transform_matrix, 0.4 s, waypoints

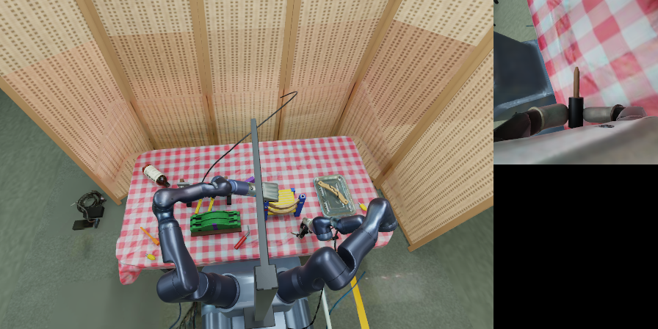R 246 -234 58, -27 60 -75, 79 -31 -53, 13, tips -9 94 113, -27 108 145, -30 76 98, -43 78 82, -58 81 72. L 372 -76 206, -1 13 -99, 6 -99 -13, 26, tips -3 91 117, 15 113 147, 17 78 90, 32 83 76, 51 85 69. Camera -151 23 1282, 56 -2 -83, -7 -100 -2
right matrix: 0.553 0.787 -0.273 0.246 0.738 -0.311 0.599 -0.234 0.386 -0.533 -0.753 0.058; gripper: 0.013; thumb: -0.009 0.094 0.113; index: -0.027 0.108 0.145; middle: -0.030 0.076 0.098; ring: -0.043 0.078 0.082; little: -0.058 0.081 0.072
left matrix: 0.998 0.056 -0.007 0.372 0.057 -0.990 0.126 -0.076 0.000 -0.126 -0.992 0.206; gripper: 0.026; thumb: -0.003 0.091 0.117; index: 0.015 0.113 0.147; middle: 0.017 0.078 0.090; ring: 0.032 0.083 0.076; little: 0.051 0.085 0.069

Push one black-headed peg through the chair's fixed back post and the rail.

right matrix: 0.768 0.615 -0.180 0.253 0.517 -0.430 0.740 -0.228 0.378 -0.661 -0.648 0.076; gripper: 0.000
left matrix: 0.999 0.050 -0.007 0.369 0.051 -0.990 0.130 -0.076 -0.001 -0.130 -0.991 0.204; gripper: 0.000
